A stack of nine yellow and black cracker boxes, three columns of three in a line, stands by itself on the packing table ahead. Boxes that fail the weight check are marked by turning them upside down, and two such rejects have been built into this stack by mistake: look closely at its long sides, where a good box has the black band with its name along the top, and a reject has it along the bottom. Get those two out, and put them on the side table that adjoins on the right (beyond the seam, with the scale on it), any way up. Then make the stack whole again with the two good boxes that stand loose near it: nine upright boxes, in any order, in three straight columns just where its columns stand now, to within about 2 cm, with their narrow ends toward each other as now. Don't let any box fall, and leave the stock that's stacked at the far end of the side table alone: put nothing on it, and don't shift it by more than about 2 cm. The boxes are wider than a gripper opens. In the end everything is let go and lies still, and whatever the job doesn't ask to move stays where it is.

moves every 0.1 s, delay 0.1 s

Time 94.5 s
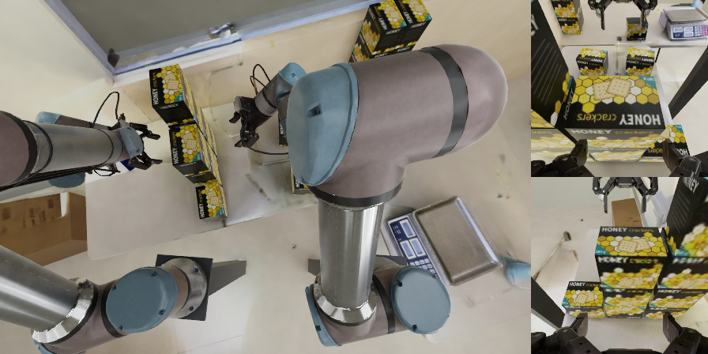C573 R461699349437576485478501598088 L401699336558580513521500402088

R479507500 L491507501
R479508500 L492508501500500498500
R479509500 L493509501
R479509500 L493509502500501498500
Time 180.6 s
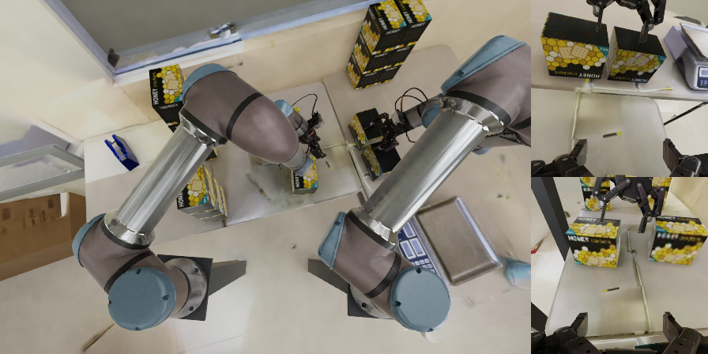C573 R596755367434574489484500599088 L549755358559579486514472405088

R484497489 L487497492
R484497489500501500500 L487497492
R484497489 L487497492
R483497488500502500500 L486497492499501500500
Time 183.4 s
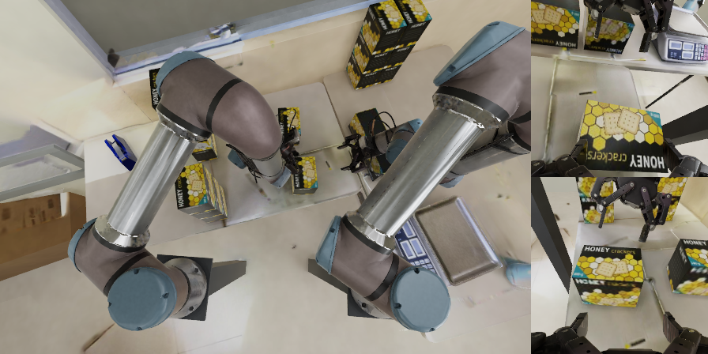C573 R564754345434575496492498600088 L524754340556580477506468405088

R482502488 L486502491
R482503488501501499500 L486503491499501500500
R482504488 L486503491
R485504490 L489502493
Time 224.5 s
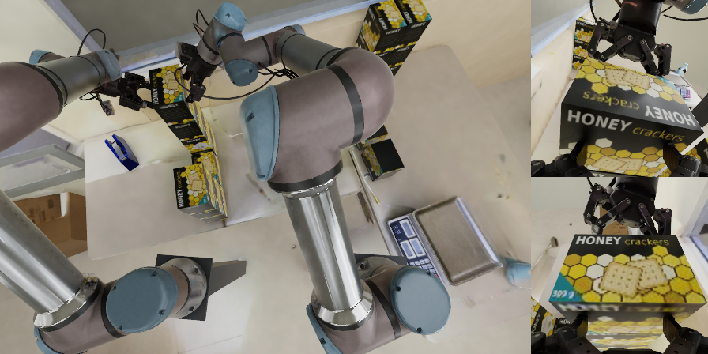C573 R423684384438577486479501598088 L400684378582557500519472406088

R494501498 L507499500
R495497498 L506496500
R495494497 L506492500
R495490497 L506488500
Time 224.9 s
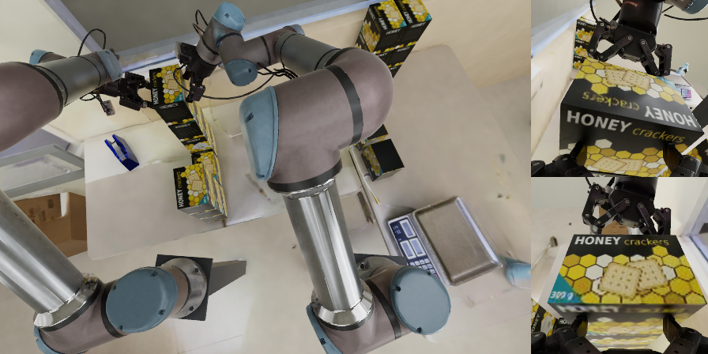C573 R422685384438577487480501598088 L400684378582557501520472406088

R495486498 L506485500
R494484498 L506483500
R494483498 L506482501
R494485498 L506485500
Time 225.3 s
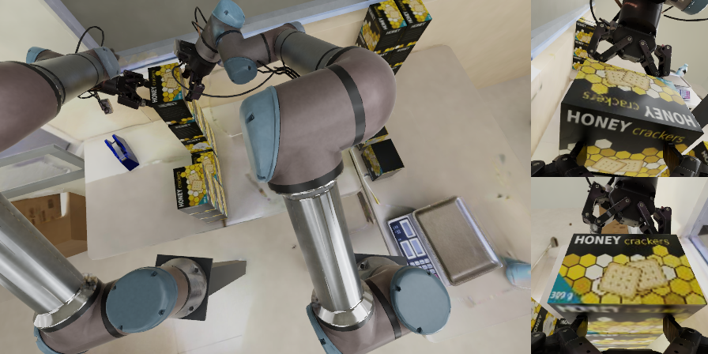C573 R422682384438577486480501598088 L401681378582557500520472406088

R495489498 L506489500
R495492498 L506493500
R494495498 L506496500
R494496498 L506497500
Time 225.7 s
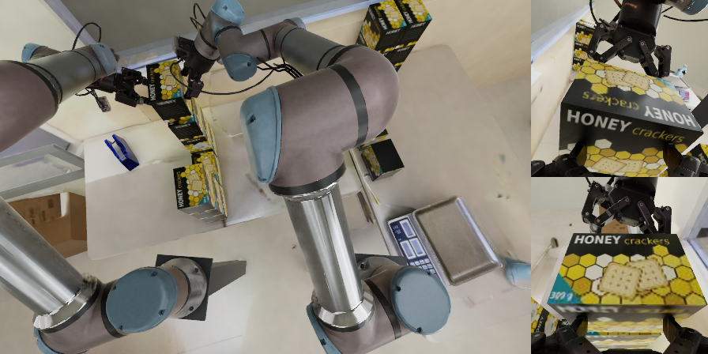C573 R422680384438577486480501598088 L400679378582557500520472406088

R494497498 L506498500
R494498498 L506498500
R494498498 L506499500
R494498498 L506499500
R495498498 L506499500
R494498498 L506499500
R494498498 L506499500
R494498498 L506499500
R495498498 L506499500
R495499498 L506499500
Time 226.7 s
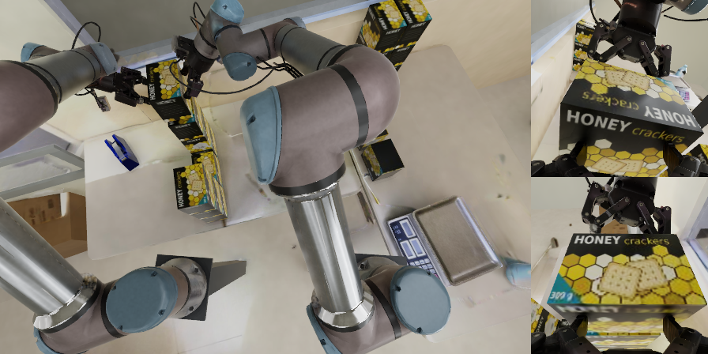C573 R422679384438577487480501598088 L400678378582557501520472406088

R495499497 L506499500
R496498492 L507498494
R497497486 L509498488
R498496481 L510497483
R498495477 L510496479
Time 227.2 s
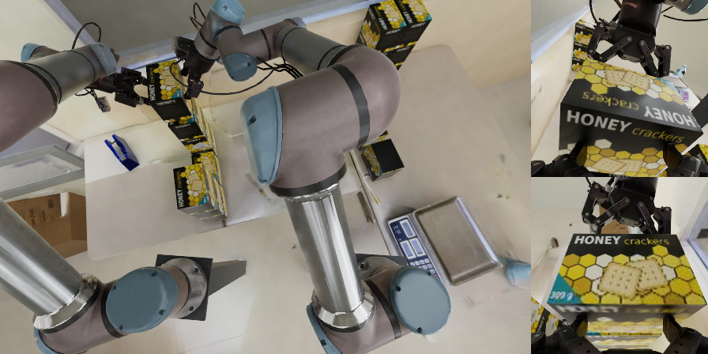C573 R423679383438577487480501598088 L401678377582557500520472406088

R499495474 L510496477
R499495473 L510495476
R500495473 L511495475
R499496476 L511495479
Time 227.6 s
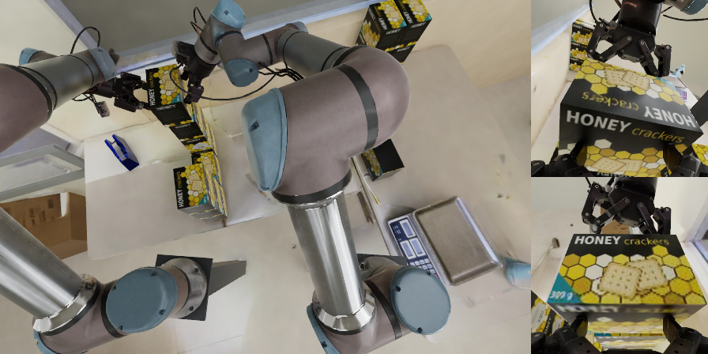C573 R424678378438577487480501598088 L402677372582557500519472406088

R499496476 L511496479
R499496475 L511496478
R500496474 L511496477
R500496473 L511496476
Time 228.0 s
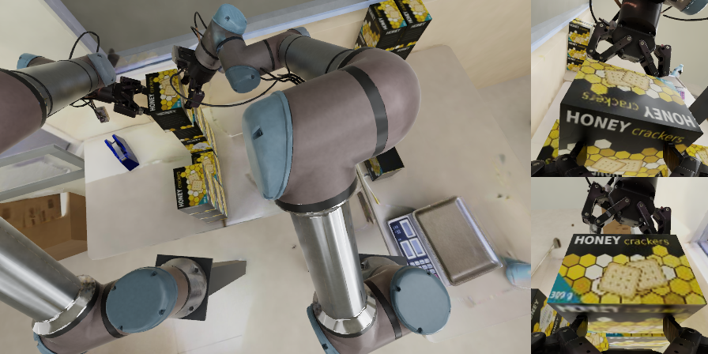C573 R425677373438577487480501598088 L403677367582557500519472406088

R500496473 L511496476
R500496473 L511496475
R500497473 L511496475
R500497473 L511496476
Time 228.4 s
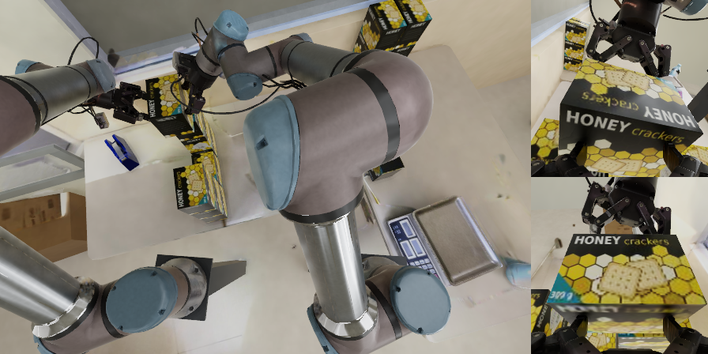C573 R426677367438577487480501598088 L404676361582557500519472406088

R499497478 L510497481
R499498478 L510498480
R499499477 L511499480
R499499476 L511499478
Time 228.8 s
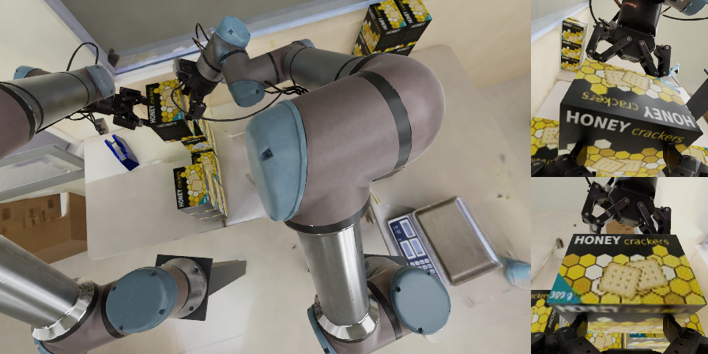C573 R427676362438577487480501598088 L405675356582557500519472406088

R499499474 L511500477
R500499473 L511500476
R499500478 L510499481
R499501478 L510501481
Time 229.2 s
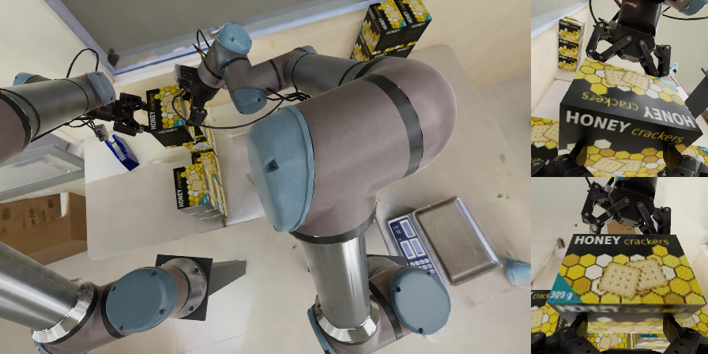C573 R428676357438577487480501598088 L406675351582557500519472406088

R499503478 L510502481
R498504477 L510504480
R498508477 L510507480
R498511477 L510510480
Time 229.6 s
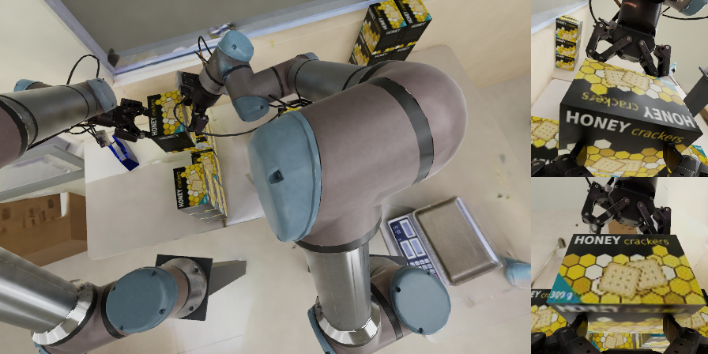C573 R429677352438577487480501598088 L407676346582557500519472406088

R498509481 L509509484
R497512484500498501500 L508512487
R496515487 L508515489
R496517488 L507516491
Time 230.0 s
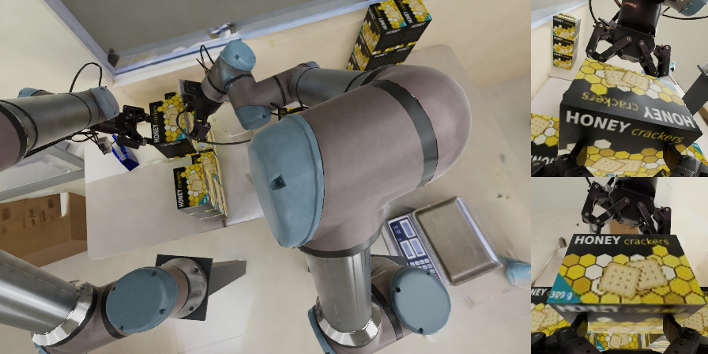C573 R430679348438577487480501598088 L408679342582557500519472406088

R496521489 L507520492
R495523491 L507522494
R495524493 L506523496
R495525493 L506524497
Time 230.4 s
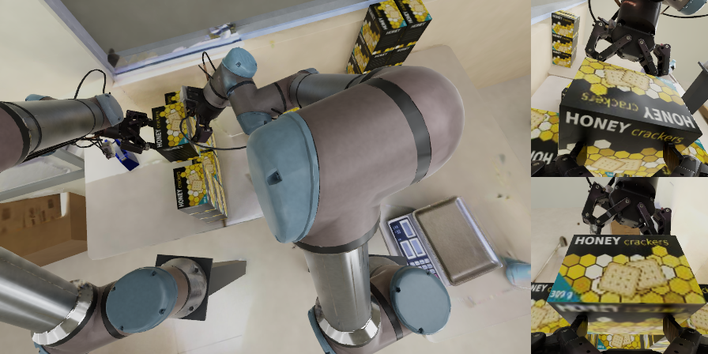C573 R430683347438577486479500598088 L409683340582557500519472406088

R495525493 L506524497
R495525494 L506524498
R494526496 L505524499
R494526496 L505524500
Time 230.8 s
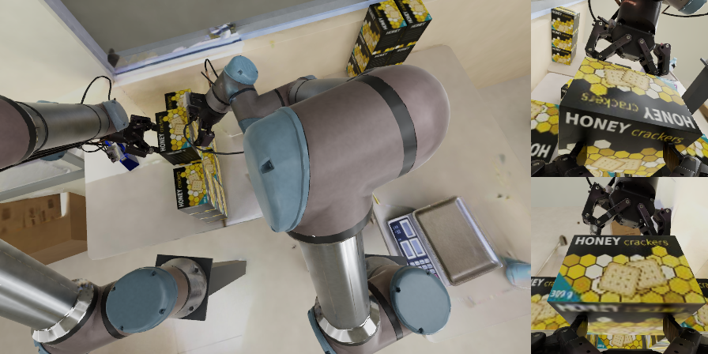C573 R431689346438577486479500598088 L409689340582557500519472406088

R494526496 L505524500
R494526497 L505525500
R494527498 L505524501
R494527498 L505524501
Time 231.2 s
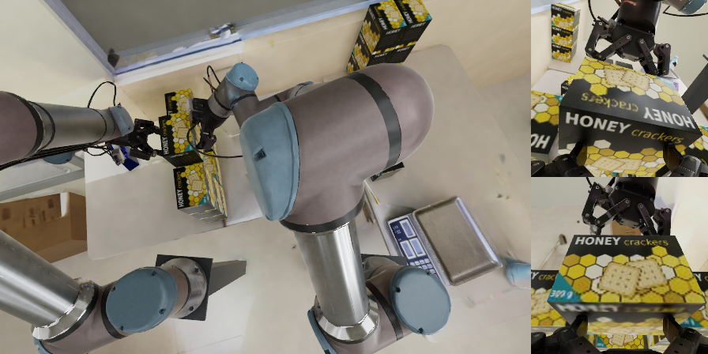C573 R431695346438577486479500598088 L409695340582557500519472406088

R494526497 L505524501
R494520497 L505519500
R494520498 L505519501
R493521498 L504519501
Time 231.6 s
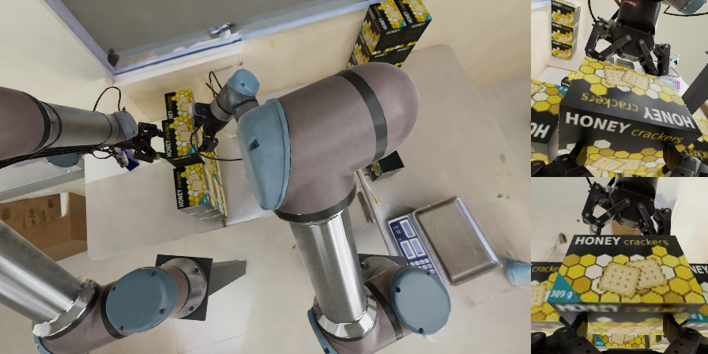C573 R431701346438577486479500598088 L409700340582557500519472406088

R493523498 L504521501
R494524498 L504523501
R494524497 L505524501
R494525498 L505524501
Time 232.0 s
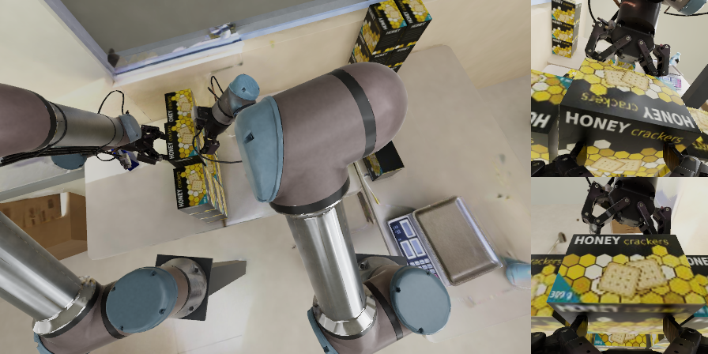C573 R431706346438577486479501598088 L409705340582557500519472406088

R494525498 L504524501
R494525498 L505525501
R494520497 L505519501
R494520498 L505519501
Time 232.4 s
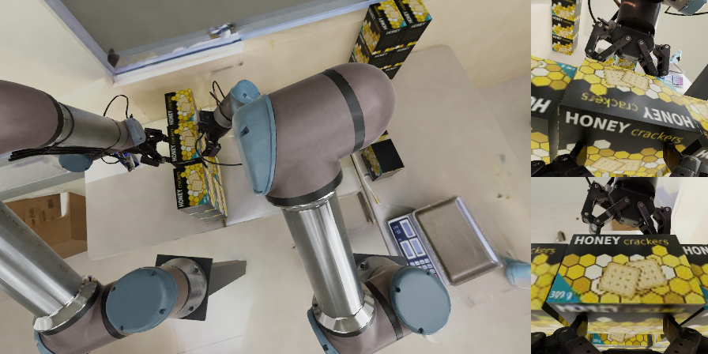C573 R431712346438577486479501598088 L409711340582557500520472406088

R494520498 L504520501
R494522497 L505521500500500498500
R494524497 L505523500
R494524497 L505524500
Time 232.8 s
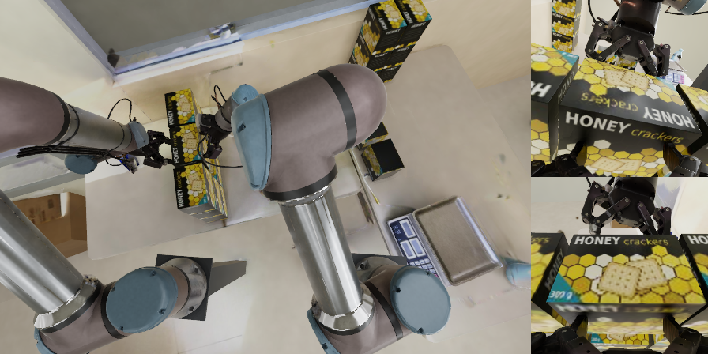C573 R431717346438577486479501598088 L409716340582557500519472406088

R494525497 L505524500
R494525497 L505524500
R493526497 L504524500
R493520497 L504519500
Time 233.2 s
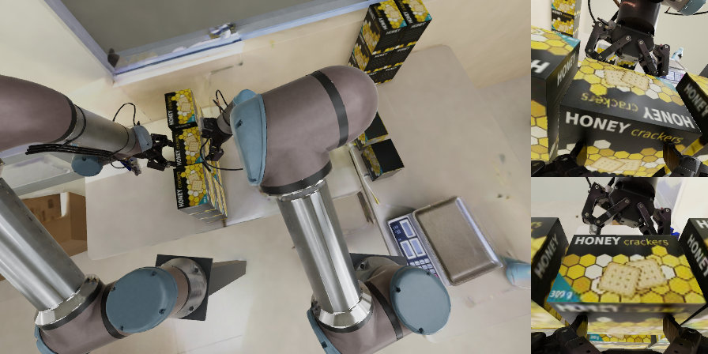C573 R431722346438577486479501598088 L409722340583556500519472406088

R493520497 L504519500
R494520497 L504519500
R493522497 L504521500
R493524497 L504522500
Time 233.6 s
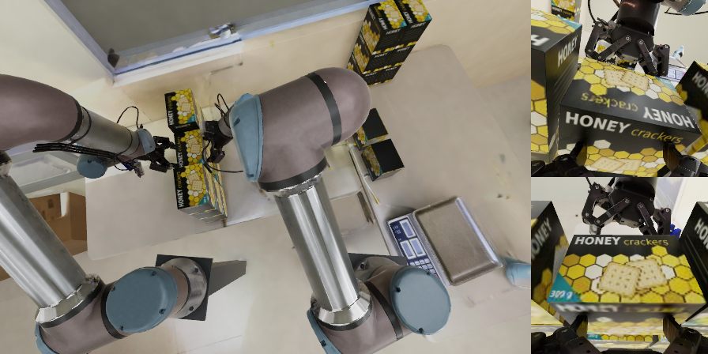C573 R431727346438577486479501598088 L409727340583556500519472406088

R494524496 L504523499
R494524496 L504523499
R494523496 L504522500
R494522496 L504521500
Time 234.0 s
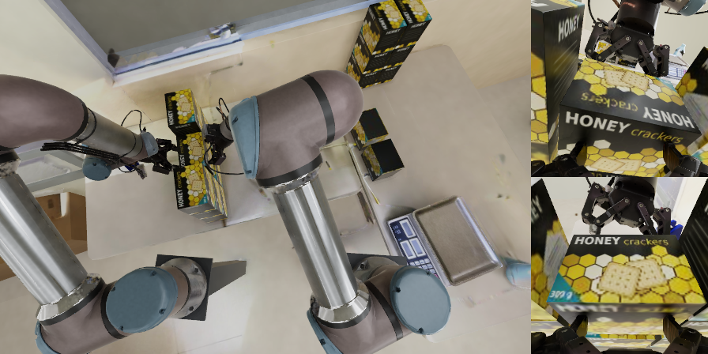C573 R431733346438577486479501598088 L409732340583556500519472406088

R494520496 L504519499
R494515496 L504515499
R494514497 L504513500
R494513496 L504512499
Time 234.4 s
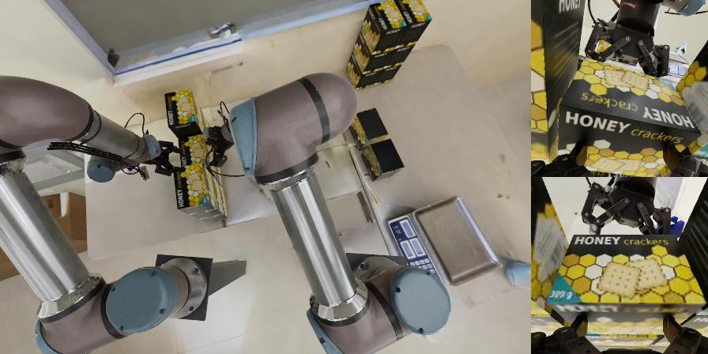C573 R431738346438577486479501598088 L409737340583556500519472406088

R494512496 L505512499
R494512496 L505511499
R494511497 L505510500
R494510497 L505510500
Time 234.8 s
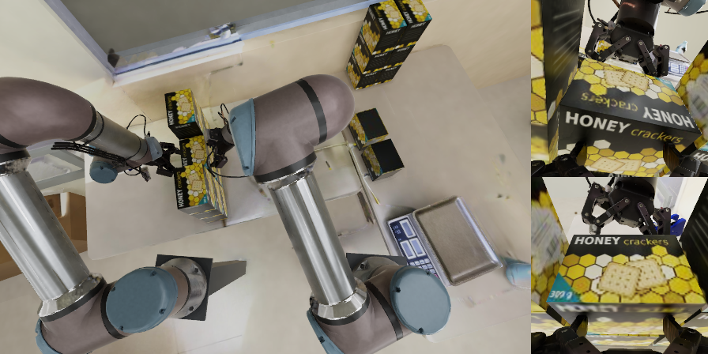C573 R431740346438577486479501598088 L409740340583556500519472406088

R494509496 L505509499
R494509497 L505508500
R494507497 L505506500
R494507497 L505506500
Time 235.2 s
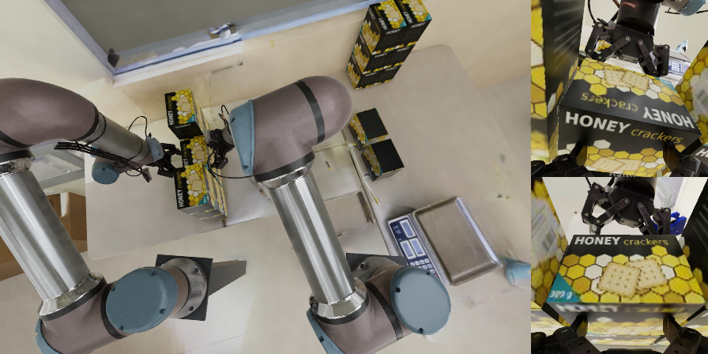C573 R431743346438577486479501598088 L409742340583556500519472406088

R495506496 L505505499
R495506496 L505505499
R494505497 L505504499
R495505496 L505504500
